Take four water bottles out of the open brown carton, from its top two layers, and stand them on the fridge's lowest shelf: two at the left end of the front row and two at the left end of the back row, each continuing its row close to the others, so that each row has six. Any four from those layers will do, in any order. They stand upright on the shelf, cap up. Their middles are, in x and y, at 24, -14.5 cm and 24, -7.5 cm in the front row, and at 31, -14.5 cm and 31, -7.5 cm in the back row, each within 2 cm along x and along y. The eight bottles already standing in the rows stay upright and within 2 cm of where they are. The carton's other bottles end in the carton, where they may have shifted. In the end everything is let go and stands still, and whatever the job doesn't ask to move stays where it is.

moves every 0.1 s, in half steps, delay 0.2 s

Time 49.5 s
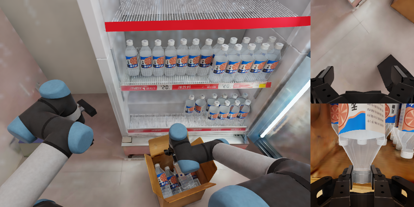C548 R524718356505599513406509467024 L419659345500600498577499436085

R478398501470502503490
R483418498477502503490
R489444497483502502490
R494466497489502501490
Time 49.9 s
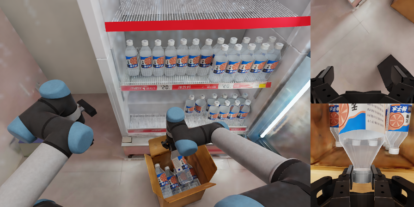C548 R520706358503600499406503466024 L419659345500600498577499436085

R499482498
R500492500
R500496500
hold
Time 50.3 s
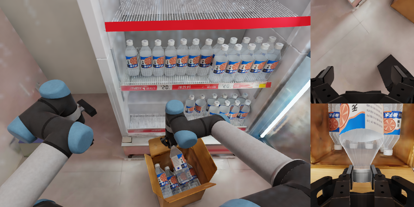C548 R519701358503600493406500467024 L419659345500600498577499436085

hold
hold
hold
hold
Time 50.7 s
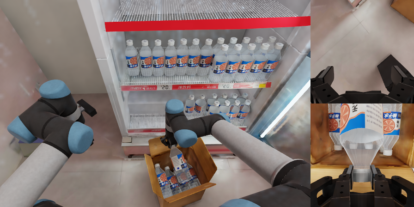C548 R519700358503600493406500467024 L419659345500600498577499436085

hold
hold
hold
hold
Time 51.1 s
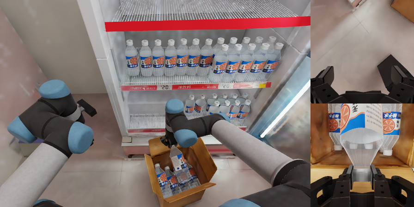C548 R519700358503600493406500467024 L419659345500600498577499436085

hold
hold
R511486521512504496490
R539440570538518491490
R582368628576540485490
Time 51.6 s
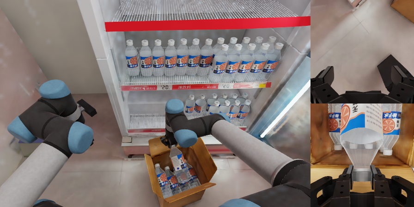C548 R519700358503600493406500467024 L419659345500600498577499436085

R628282672611562479490
R613304644597556482490
R636254636611568486490
R603310588581550491490
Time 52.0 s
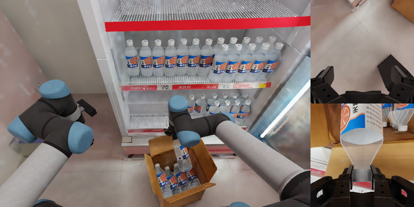C548 R527688371509598518402512482024 L419659345500600498577499436085

R613288571586554495490
R598314547573546497490
R573358531556536499490
R550404517537524501490
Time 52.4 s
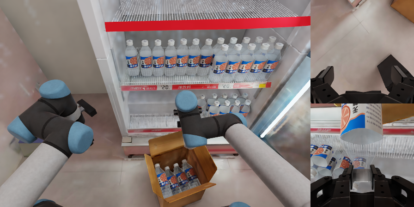C548 R541663384522584551402518511024 L419659345500600498577499436085

R527444508521514500490
R514470504511506499490
R507484501504504500490
R503490501
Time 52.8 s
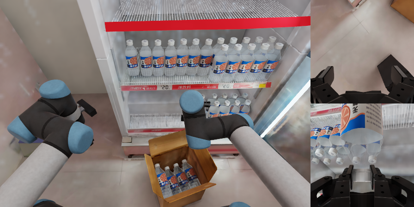C548 R548650387528573562405515526023 L419659345500600498577499436085

R503492501
R500496500
hold
hold
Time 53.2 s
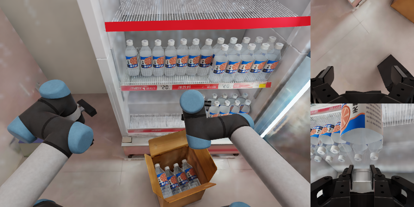C548 R549648387529572563405515527023 L419659345500600498577499436085

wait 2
R501504506502500499490
R507512521504504498490
R517522545508510498490
R530538573514516497490
R542554595520524496490
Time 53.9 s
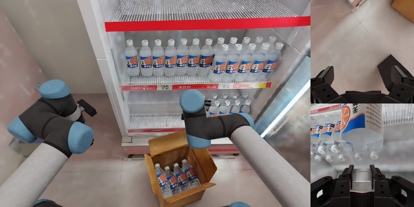C548 R549648388530572563405515528023 L419659345500600498577499436085

R554572614525530496490
R566590619528536494490
R574606617531540495490
R580616607533542494490
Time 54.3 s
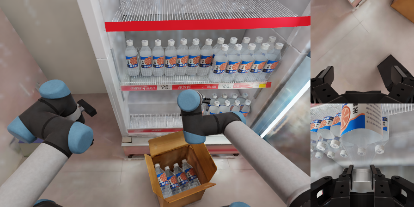C548 R553653399536566566408513537023 L419659345500600498577499436085

R583624592534542496490
R582626572534542496490
R578624553532538496490
R571614535528534497490
